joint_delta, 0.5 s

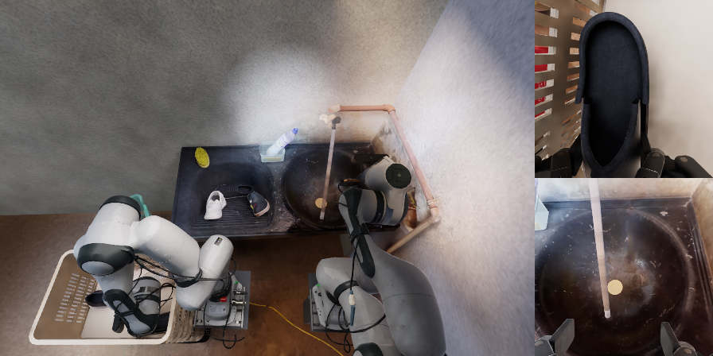R joints -1 -63 -9 -164 -6 128 -5, 348 -302 261, 46 0 -89, 0 -100 0, 89. L joints 67 26 33 -163 -5 178 -2, -145 536 -155, -22 -14 -96, 94 23 -25, 59. Camera -184 33 1157, 52 2 -85, 3 -100 0

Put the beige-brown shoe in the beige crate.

R500500500500500500500501 L490496505501499492497526
